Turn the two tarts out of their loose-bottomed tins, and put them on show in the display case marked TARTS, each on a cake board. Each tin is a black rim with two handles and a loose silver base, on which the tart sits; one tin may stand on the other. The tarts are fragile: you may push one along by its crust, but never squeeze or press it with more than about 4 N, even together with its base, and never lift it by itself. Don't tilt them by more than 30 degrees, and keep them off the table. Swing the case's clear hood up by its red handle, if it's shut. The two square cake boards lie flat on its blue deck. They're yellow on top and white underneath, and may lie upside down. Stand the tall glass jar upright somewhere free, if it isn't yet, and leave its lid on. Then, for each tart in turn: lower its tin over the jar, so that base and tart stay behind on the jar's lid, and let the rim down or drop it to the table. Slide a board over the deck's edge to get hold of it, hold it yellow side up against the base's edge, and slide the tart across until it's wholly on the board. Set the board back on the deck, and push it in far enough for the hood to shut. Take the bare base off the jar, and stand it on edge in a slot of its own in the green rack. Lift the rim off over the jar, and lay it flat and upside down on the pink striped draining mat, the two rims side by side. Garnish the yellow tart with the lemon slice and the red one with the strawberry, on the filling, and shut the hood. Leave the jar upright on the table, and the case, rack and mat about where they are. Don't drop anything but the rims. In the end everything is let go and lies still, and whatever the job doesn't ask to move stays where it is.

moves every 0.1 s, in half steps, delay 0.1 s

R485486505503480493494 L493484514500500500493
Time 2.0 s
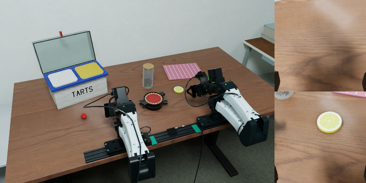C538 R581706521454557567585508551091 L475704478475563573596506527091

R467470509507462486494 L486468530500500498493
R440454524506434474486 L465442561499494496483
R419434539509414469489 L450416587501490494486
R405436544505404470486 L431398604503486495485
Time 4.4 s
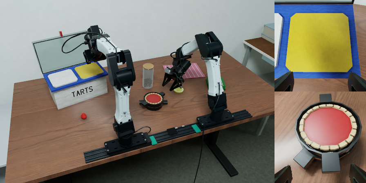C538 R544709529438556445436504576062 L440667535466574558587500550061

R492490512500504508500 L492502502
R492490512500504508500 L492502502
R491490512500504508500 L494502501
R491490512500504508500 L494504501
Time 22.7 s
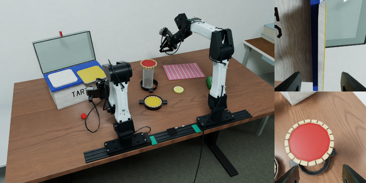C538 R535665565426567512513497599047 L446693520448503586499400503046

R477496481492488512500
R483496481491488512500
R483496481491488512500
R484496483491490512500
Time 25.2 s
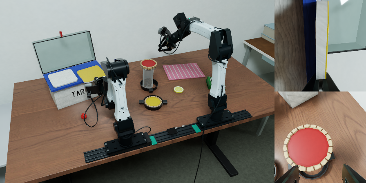C538 R533665566425566512512496599047 L441692529446501584500400501008

R488502476490488510500 L500500500500500500493
R488502476490490510500
R486502476490490510500 L513478503500506502493
R488502476490490510500 L528454506501514504493
R488502476490488510500 L556410528506534507493
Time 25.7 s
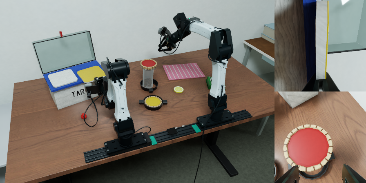C538 R533665566425566512512496599047 L442691528446502584499400502008

R489502478490490510500 L580378554510554510493
R489502478490490510500 L613410583508564508493
R489502478490490510500 L636448602506568507493
R489502478490490510500 L648512591497568503493
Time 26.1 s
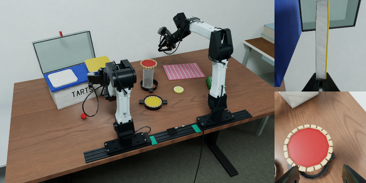C538 R533665566425566512512496599047 L453678535466498594501400499008

R489502478490490510500 L642546576494566499493
R489502478490490510500 L610564559496556501493
R492504481492492508500 L584566553500548500493
R495504487493494506500 L555556537500530500493
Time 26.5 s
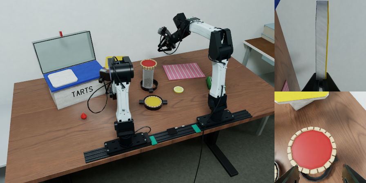C538 R532664565424564509510498599047 L472685546496500600500400500008

R495504489495494503500 L543546525498516500493
R496504491495496503500 L533522517502510502493
R496504491495496503500 L524516515502506502493
R498506492495496503500 L515514513
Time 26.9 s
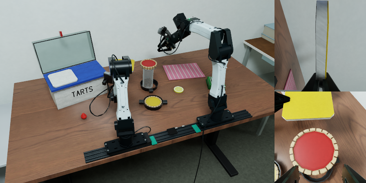C538 R532664564423563508509499600047 L478691548505499600500400499008

R498506492495496503500 L511512512
R498506492497496503500 L507510511
R498506492 L507508511
R498506492 L507510511
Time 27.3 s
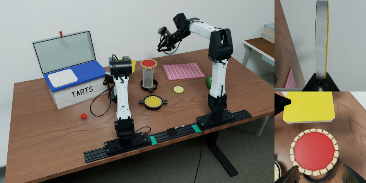C538 R532664564423563508509499600047 L479692548506499600500400499008

R498506492 L505506511
R498506492 L502502510
R499504494 L502500510
R499500496 L502500510
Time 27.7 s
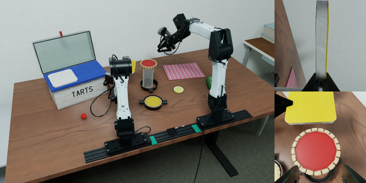C538 R532665563422563506508500600047 L480693548506500600500400500008

L502500510
L502500510
L502500510
L502500510
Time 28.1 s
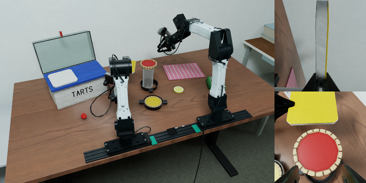C538 R531664563422562506508501600047 L479693549506500600500400500008

L502498510
L502498508
L502498508
L504500507
L504500507
L504500507
L502500508
L502500508
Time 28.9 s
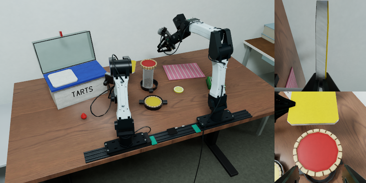C538 R531664563422562506507500600047 L480693549507499600500400499008

L501500506
L501500504
L501500504
hold
hold
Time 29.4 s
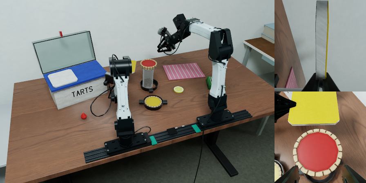C538 R531664563422562506507500600047 L480693550507499600500400499008

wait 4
R511502495501500506500 L509512494496498501493
R523506491503500512500 L520526487492496502493
R529544483500498516500 L528528488492498502493
R534568480501498520500 L529528485492498502493
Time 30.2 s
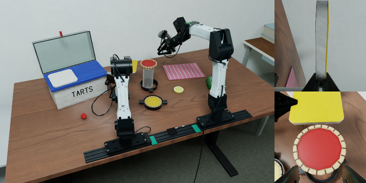C538 R533671562420559505507501600047 L483693550507499600501400499008

R528580479498498519500 L521518485494498501493
R521580483497500515500 L515510484
R505546493501500512500 L506502492498498498493
R494522499502502508500 L502496500501500496493
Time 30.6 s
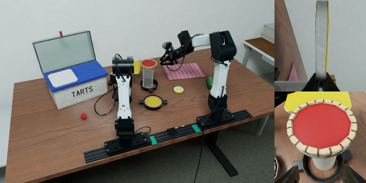C538 R536686560416554504507502600047 L487694550507500600502400500008

R488504503 L500496500
R488504501498500502500 L500496500
R492504502
R492502502
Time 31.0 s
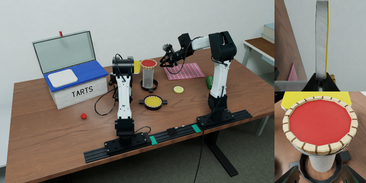C538 R536688561414551506507500600047 L487694550507500600502400499008

R492502500
R492500500
R494500499
R494500499
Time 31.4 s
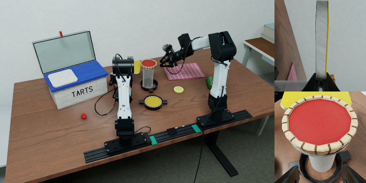C538 R536688561414551506507500600047 L487694550507500600501400500008

R494500499
R494500499
R494500499
R494500499
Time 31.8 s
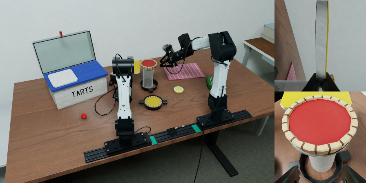C538 R536688561414551506507500600047 L487694550507500600500400500008

R494500499
R494500499
R496498501
R498496500
R498496500
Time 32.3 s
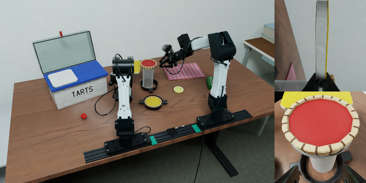C538 R535688561414551506507501600047 L487694550507500600500400500008

R498496502
R498496500
R498496500
R498496502
R498496502
R498496500
R491496504500502500500
R482496504498506500500
R474488510500506502500
R471482515502508502500
R471484517502508500500
